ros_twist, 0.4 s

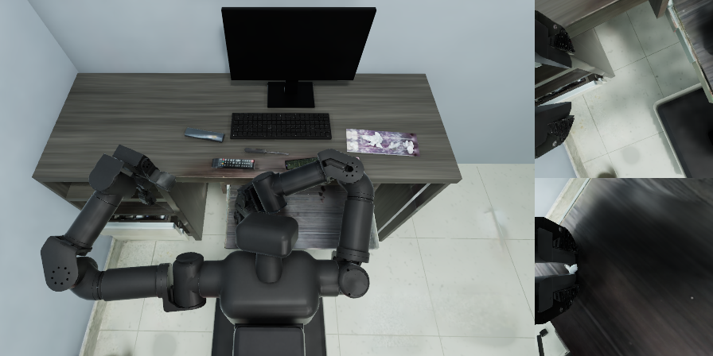R 256 107 15, -18 19 -97, -72 -70 0, 13. L 320 408 173, 0 0 -100, -91 42 0, 45. Camera -148 3 1159, 48 0 -88, 0 -100 0

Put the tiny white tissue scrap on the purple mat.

right_twist: {linear: {x: -0.001, y: -0.003, z: 0.088}, angular: {x: -0.01, y: 0.00, z: 0.00}}
right_gripper: {position: 0.007}
left_twist: {linear: {x: 0.000, y: 0.000, z: 0.000}, angular: {x: 0.00, y: 0.00, z: 0.00}}
left_gripper: {position: 0.045}
